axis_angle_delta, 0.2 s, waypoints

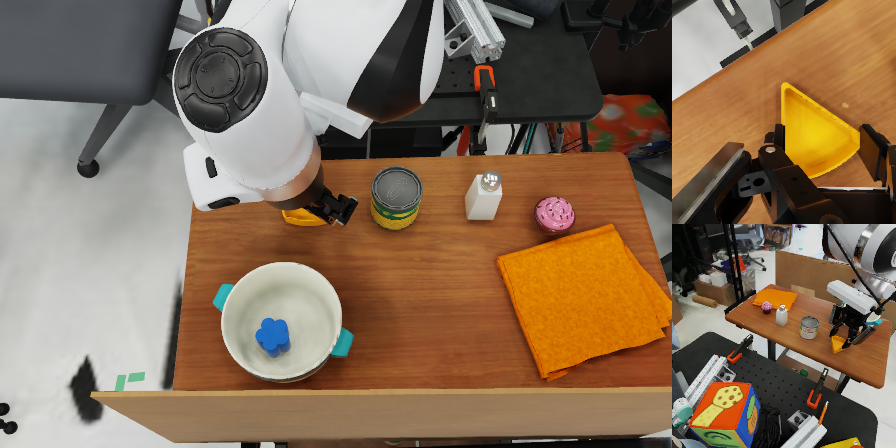R 506 -105 24, -25 13 -96, 49 87 -1, 56. Camera 853 -56 645, -46 -2 -89, -2 100 -2

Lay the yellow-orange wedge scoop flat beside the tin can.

position: -0.1 0.1 -0.1; rotation: -0.84 -0.08 0.54 0.3; gripper: 7.6
